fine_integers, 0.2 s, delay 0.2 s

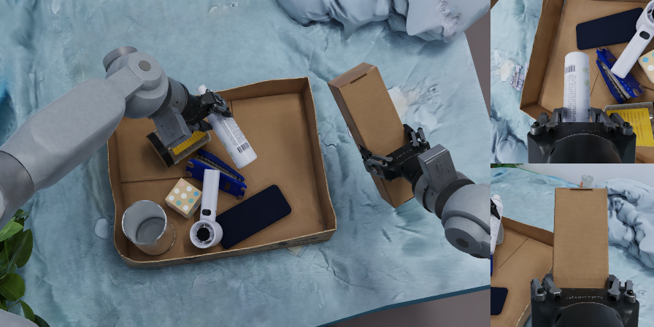R 463 -293 220, 76 14 -63, 29 -95 13, 73. L 574 -19 167, 9 -45 -89, -19 87 -46, 44. Camera 99 35 1261, 33 -7 -94, -21 -98 0
46332,-29347,22025,-27919,-5032,-13405,7283,57441,-1892,16747,-3152,29931,-7313,4390

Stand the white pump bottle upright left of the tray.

46353,-29369,22054,-27918,-5022,-13415,6595,58181,7661,20477,-1315,28545,-4933,0
